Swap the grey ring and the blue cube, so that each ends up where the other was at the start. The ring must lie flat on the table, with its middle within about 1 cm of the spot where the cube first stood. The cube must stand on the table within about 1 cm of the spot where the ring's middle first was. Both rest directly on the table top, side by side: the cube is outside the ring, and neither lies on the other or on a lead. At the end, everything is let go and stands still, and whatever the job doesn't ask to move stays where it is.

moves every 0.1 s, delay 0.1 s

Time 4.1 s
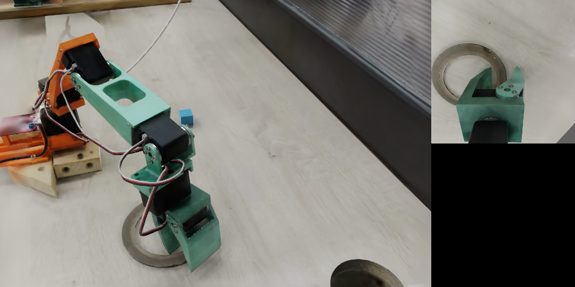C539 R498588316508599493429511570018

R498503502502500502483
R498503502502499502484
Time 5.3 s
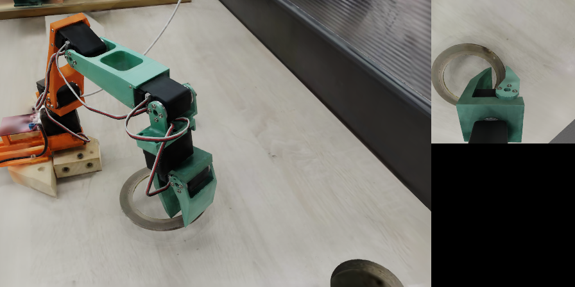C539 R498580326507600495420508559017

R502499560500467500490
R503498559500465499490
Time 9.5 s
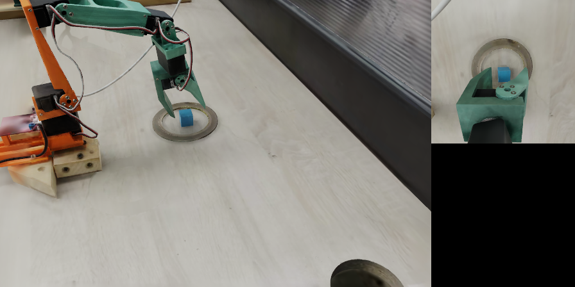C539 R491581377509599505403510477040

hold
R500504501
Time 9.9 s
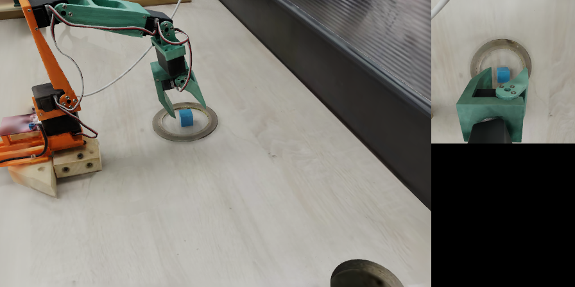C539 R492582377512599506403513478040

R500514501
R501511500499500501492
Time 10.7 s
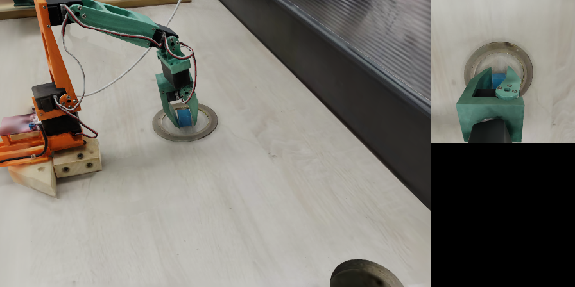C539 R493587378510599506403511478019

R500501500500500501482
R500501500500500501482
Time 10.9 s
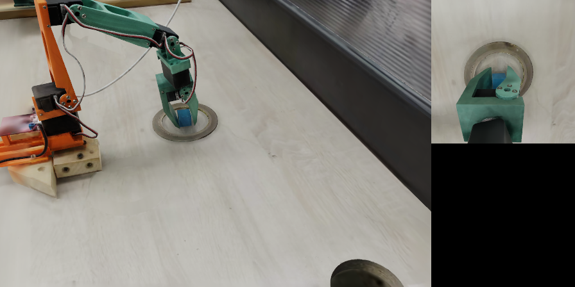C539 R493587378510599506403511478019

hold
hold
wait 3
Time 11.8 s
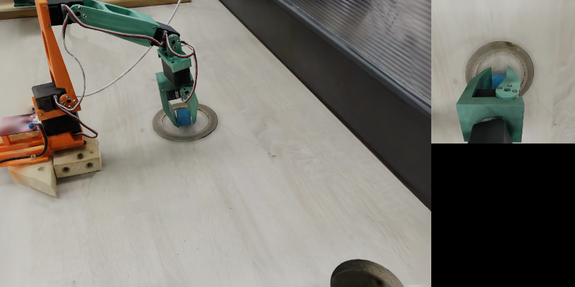C539 R492584378507600504403508478019

R501478468501520497490
R499487460501527499490
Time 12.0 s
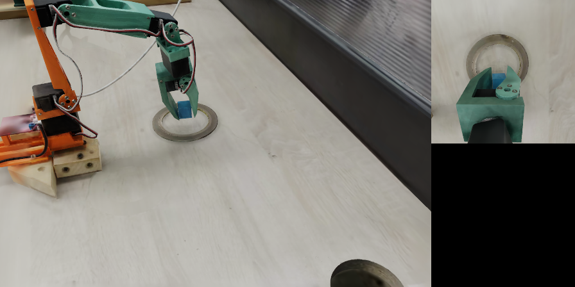C539 R493579371511599504401511492019

R497495458500530500490
R496498459500530500490
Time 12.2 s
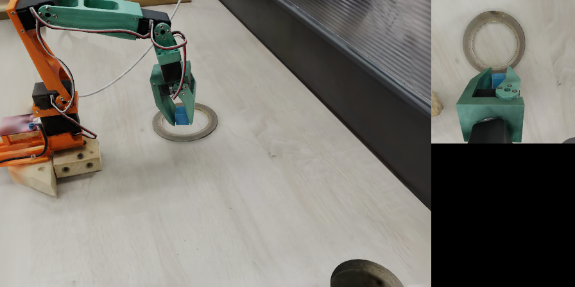C539 R493578365512599503401512508019

R496498460500530499490
R497499459500530500490
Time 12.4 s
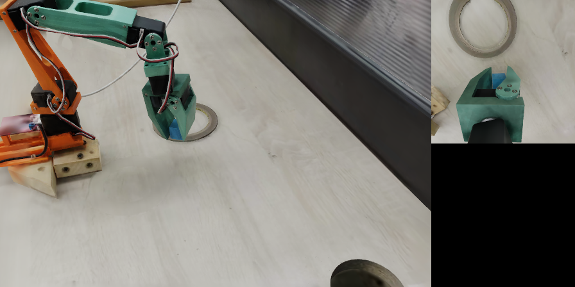C539 R493578356512599500406511531019

R497499459500531500490
R497501458500529500490
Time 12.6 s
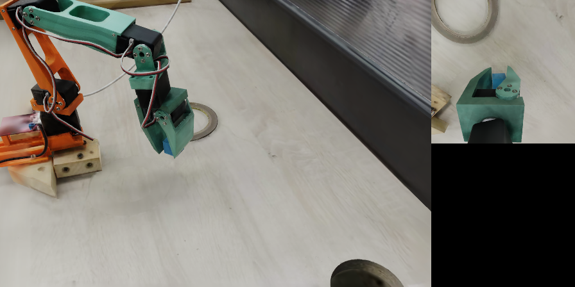C539 R492578347511599497415511552019

R497502457500528500490
R497504459500524500490
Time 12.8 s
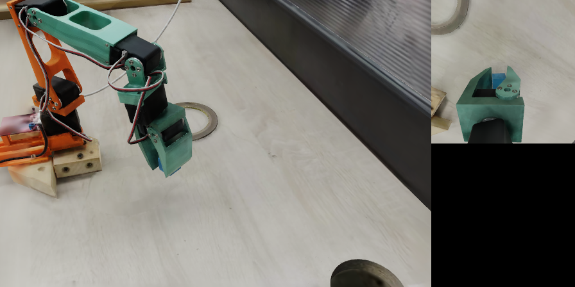C539 R491579336510599494432511573019

R498506461499520499490
R498513473499514499490
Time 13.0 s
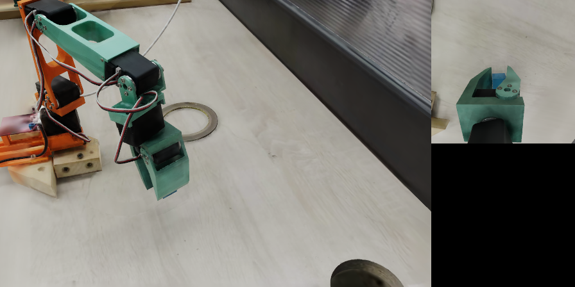C539 R490580330508599494441510580019

R498518483500508500490
R500516493500503500490
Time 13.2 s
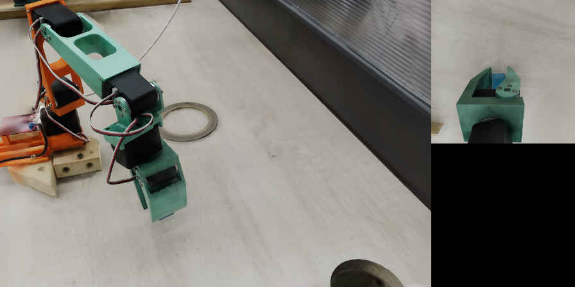C539 R490584324507600493449509586019

R501512498
R501505500
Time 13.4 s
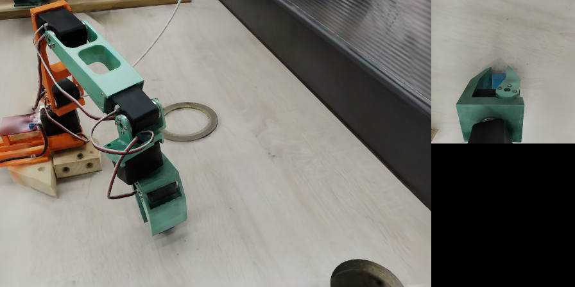C539 R491586323509599491450512586019

R499502501
hold
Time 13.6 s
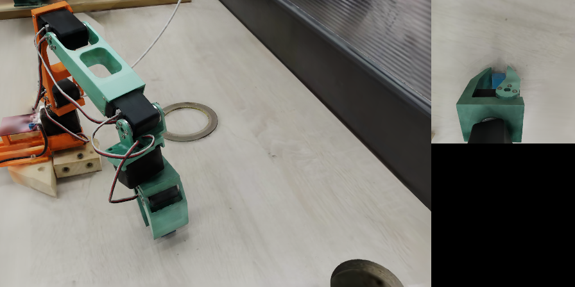C539 R490587323509599492450512586019

hold
R500500501500499500514
hold
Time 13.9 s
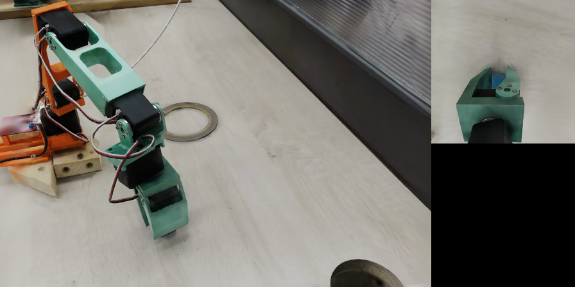C539 R490587323509599492450512586020

R499500501500499500508
R499500502
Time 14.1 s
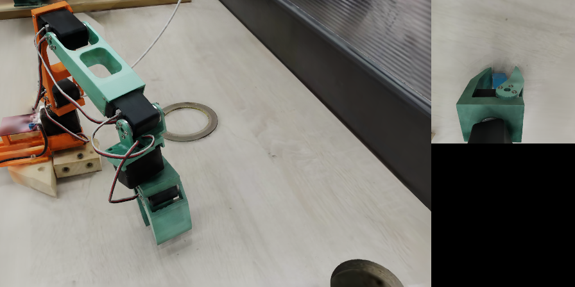C539 R490587323508599492450511586030

R499493502500500500504
R499486501499500499505
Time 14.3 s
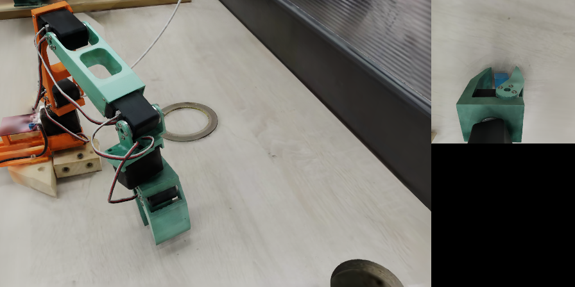C539 R490587324508599493450510586029

R500477501499499499505
R500473501
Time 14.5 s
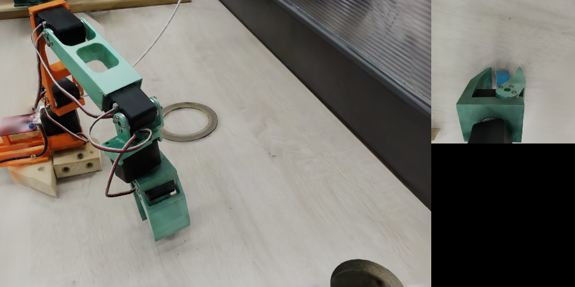C539 R489584325506600494450508586034

R502475499
R502479499
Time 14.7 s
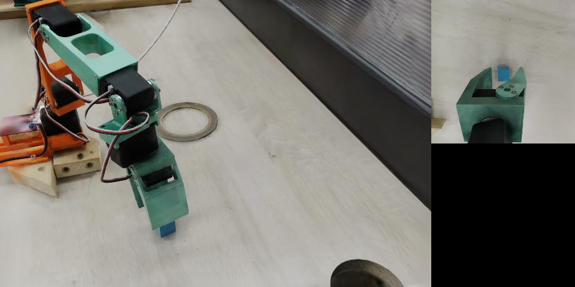C539 R489579324507600494450509586034

R502483500
R503485501499498498500
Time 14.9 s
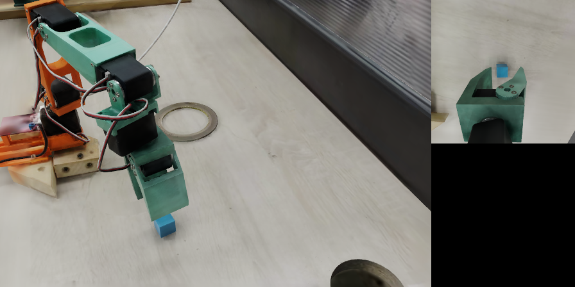C539 R489575324507600493450509586034

R501493501499499499500
R500498499
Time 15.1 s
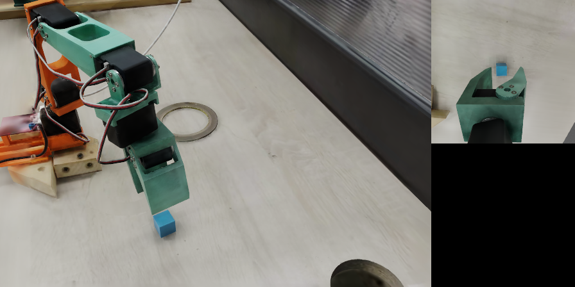C539 R489574324507600493449509586034

hold
hold
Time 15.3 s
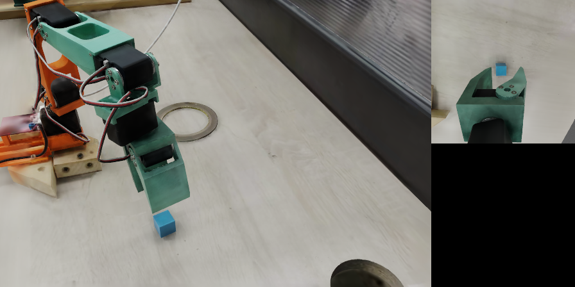C539 R489574324507600493449509586034

hold
hold
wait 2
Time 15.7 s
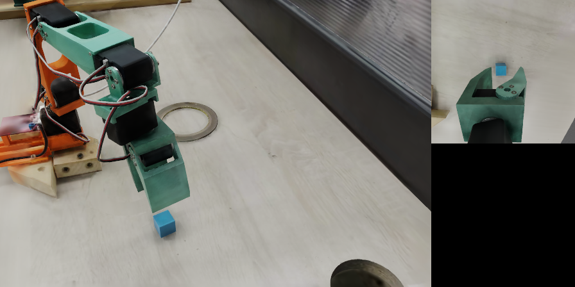C539 R490574324508599493450510586034

hold
hold
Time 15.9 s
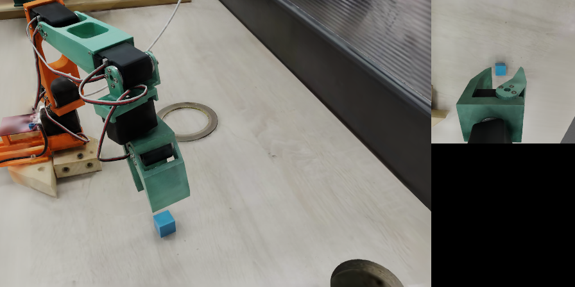C539 R490573324508599493449510586034

hold
hold
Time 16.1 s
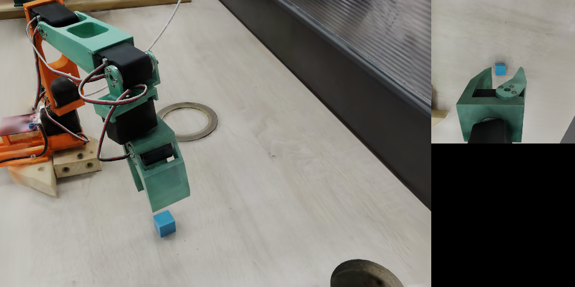C539 R490573324508599492449511586034

hold
hold
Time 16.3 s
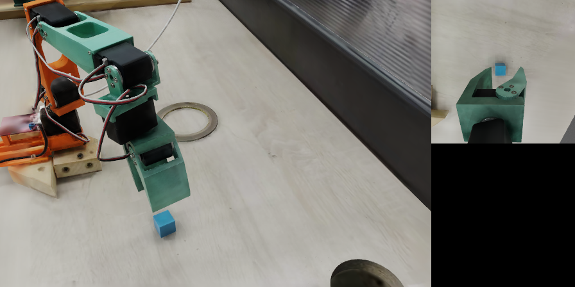C539 R490573324508599492449511586034

hold
hold
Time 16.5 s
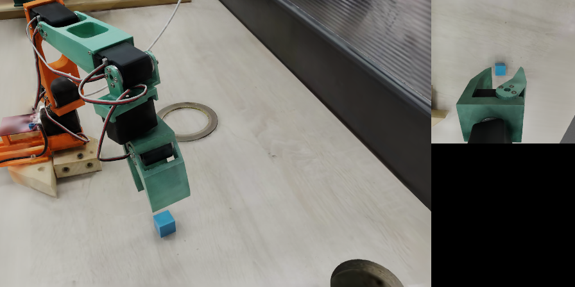C539 R490573324508599492449511586034

done
